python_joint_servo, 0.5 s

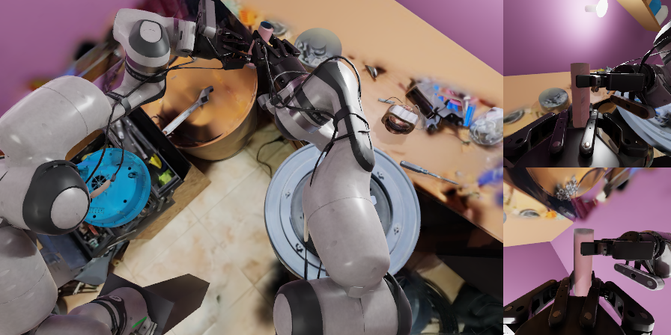R joints 4 54 29 -68 116 153 63, 837 144 525, 63 77 -7, -64 58 50, 38. L joints 19 46 -19 -78 -62 123 94, 807 160 472, 33 -84 -44, -84 -47 27, 37. Camera 356 -89 1283, 18 16 -97, 37 -92 -9
right.servo_j([0.077, 0.940, 0.503, -1.191, 2.030, 2.670, 1.106])
right.gripper.move(0.038)
left.servo_j([0.333, 0.806, -0.325, -1.355, -1.075, 2.141, 1.637])
left.gripper.move(0.037)

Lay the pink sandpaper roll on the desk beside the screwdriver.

right.servo_j([0.081, 0.940, 0.501, -1.188, 2.038, 2.675, 1.101])
right.gripper.move(0.000)
left.gripper.move(0.058)
